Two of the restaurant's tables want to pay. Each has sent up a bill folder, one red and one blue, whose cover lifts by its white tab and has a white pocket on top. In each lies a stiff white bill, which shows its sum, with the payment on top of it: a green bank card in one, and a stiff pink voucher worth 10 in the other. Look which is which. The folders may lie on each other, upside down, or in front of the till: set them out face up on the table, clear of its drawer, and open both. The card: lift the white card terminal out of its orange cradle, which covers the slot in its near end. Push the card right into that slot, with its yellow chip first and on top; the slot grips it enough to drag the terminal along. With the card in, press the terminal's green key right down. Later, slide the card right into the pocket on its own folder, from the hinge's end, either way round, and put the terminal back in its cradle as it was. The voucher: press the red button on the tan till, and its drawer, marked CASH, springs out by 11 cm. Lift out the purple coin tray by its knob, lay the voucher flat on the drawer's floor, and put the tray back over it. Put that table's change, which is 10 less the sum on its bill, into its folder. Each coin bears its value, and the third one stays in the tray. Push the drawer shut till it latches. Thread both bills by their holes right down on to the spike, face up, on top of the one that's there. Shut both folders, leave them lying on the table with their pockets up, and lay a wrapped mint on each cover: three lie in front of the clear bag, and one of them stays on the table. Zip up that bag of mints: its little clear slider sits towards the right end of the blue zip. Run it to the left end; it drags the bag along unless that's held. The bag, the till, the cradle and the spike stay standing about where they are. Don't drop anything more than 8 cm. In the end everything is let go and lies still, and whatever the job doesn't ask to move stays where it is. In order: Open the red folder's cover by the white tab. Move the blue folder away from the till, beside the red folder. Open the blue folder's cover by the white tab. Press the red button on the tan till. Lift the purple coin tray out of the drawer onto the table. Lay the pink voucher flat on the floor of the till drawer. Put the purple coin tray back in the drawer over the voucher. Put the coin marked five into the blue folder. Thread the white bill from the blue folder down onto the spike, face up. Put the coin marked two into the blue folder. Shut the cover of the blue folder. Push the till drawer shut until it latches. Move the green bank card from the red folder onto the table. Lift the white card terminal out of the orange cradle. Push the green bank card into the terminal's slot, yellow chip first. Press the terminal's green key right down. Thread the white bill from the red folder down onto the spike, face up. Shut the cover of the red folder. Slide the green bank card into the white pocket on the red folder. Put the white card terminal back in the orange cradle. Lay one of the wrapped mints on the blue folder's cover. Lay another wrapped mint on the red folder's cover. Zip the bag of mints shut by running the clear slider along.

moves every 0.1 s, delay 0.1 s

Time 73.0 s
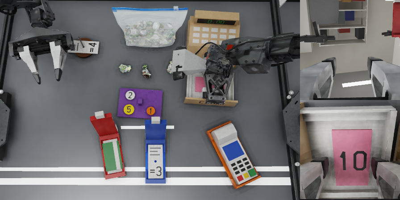C573 R543702321500600501508499600054 L437675314521516403598501521039

R500502501
R500502501
R498483502501499501500
R496464503
R495449503501495502500
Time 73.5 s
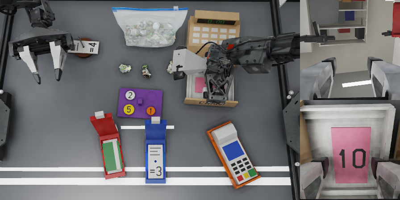C573 R543700321501600501508499600054 L437675314521516403598501521039

R494444502501491502500
R494450501501484502500
R492455500501479502500
R484468498501477501500
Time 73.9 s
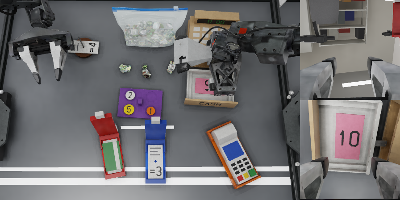C573 R543685322500600501498499600054 L437675314521516403598501521039

R478478496500477500500
R470486494500476500500
R466490492501476500500
R462492491501477501480
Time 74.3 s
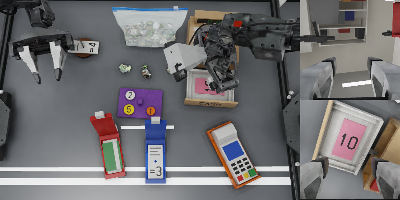C573 R536676320500600501467499594054 L437675314520516403598501521039

R460494491501476501480
R458496491500476501488
R458496491500477501500
R457496490500477501500
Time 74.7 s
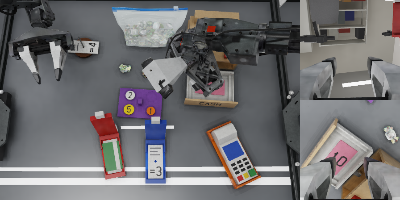C573 R524675317499600501441499581034 L437675314520516403598501521039

R456496489501477501500
R457496490501476502500
R458497490501476502500
R460499491500477502500
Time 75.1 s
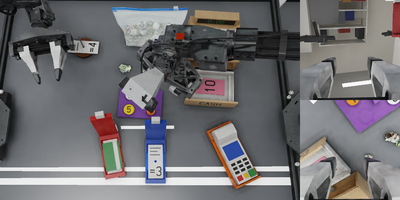C573 R510675314499600501420499561034 L437675314520516403598501521039

R461500491500477501500
R464503491500477501500
R467505491501477502500
R478515494501478502500
